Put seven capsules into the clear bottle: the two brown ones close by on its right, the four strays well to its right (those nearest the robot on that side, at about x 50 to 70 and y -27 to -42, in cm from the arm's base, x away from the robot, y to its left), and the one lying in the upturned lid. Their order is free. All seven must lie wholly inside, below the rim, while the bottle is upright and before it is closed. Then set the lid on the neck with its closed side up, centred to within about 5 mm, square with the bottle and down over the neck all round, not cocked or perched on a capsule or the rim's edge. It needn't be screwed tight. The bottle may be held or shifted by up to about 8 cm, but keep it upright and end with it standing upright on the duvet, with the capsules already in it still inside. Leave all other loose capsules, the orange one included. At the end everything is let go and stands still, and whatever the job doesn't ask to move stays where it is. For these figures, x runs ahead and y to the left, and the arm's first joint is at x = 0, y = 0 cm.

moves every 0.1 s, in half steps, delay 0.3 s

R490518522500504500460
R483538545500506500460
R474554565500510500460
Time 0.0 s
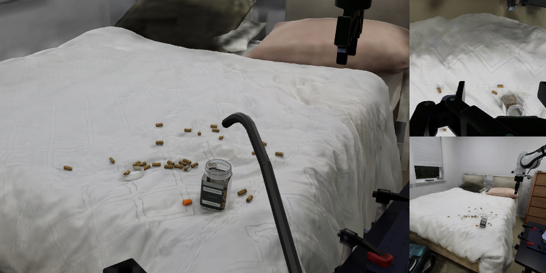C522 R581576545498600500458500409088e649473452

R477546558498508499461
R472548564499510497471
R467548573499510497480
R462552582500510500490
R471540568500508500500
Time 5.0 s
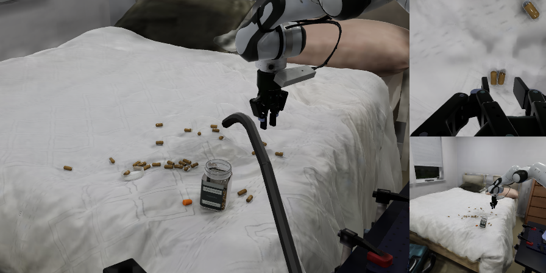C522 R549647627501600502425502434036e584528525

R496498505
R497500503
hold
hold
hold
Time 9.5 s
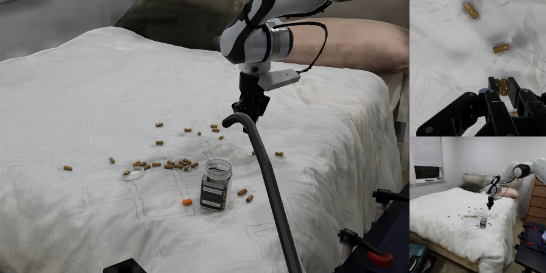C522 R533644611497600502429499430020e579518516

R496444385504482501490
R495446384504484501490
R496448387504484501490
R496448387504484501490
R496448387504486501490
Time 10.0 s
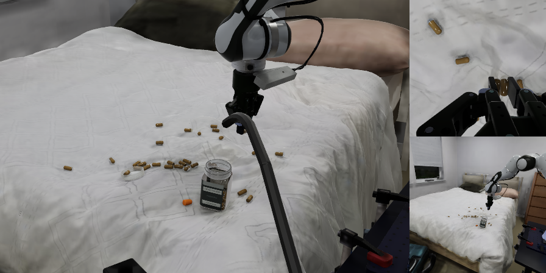C522 R528638595496600502434499425020e579506507

R495448389504488501490
R495448389504488501490
R493450388506488502490
R494452391505488504490
R495460389505488504490
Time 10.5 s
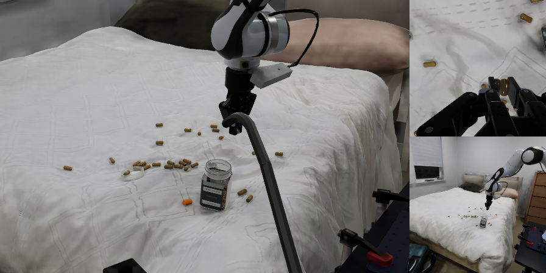C522 R522631578494600503440499420020e581497498

R495468389503490503490
R497474396504490501490
R506478420504492501490
R508484431506492502490
R510488440506494502490
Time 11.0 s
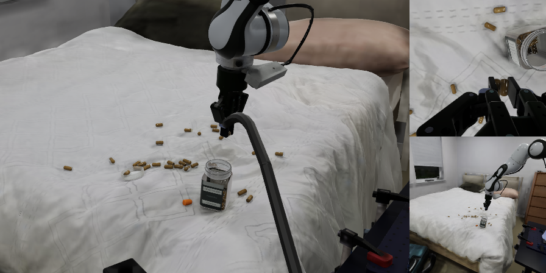C522 R516626561493600503445499417020e583490490

R511490442504494501490
R510490444504494501490
R510490451504494501490
R512488458504494501490
R513488462504494501490
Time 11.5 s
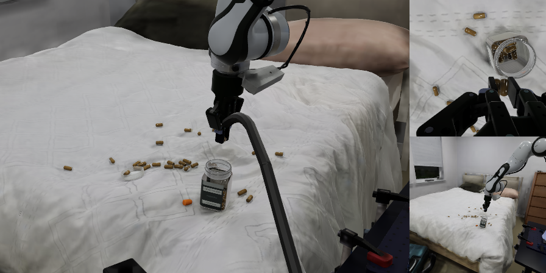C522 R513626552492600504447499415020e584487485

R512488464504496501490
R512488464
R512488464504496501490
R515488469
R517488474
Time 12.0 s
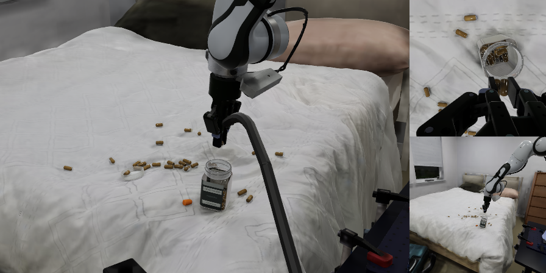C522 R512626547492600504448500414020e584487484

R520486479
R519486481
R519488481
R516492482
R512498489
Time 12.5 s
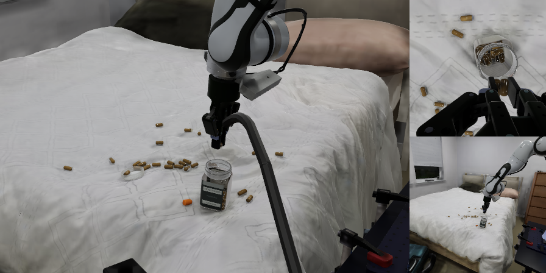C522 R512626545492599505449500414020e585486483

R508502496
R502506501
R499506504
R496506505
R496504505
